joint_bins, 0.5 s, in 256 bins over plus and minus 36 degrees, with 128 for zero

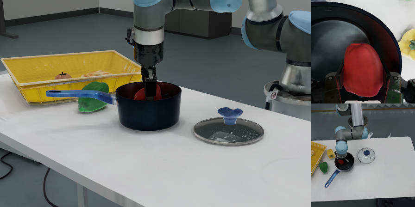R joints 124 -112 -103 -65 79 43, 545 146 57, -3 -25 -97, -13 -96 25, 59. Camera 835 1411 479, -23 -92 -32, -97 24 -1

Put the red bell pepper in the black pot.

128 126 127 131 128 128 55
